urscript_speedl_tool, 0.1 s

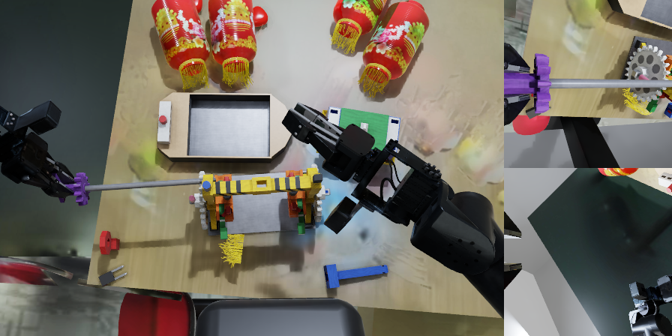R 71 754 268, -80 3 60, -44 -70 -57, 26. L -373 986 205, 52 76 -39, 6 -49 -87, 23. Camera 1162, 0 97 24, 100 0 0

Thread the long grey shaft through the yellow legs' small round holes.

speedl(in_tool([0.000, 0.000, 0.000, 0.00, 0.00, 0.00]), a=5) # right
rq_move(191) # right
speedl(in_tool([0.089, 0.002, 0.048, 0.00, 0.00, 0.00]), a=5) # left
rq_move(255) # left
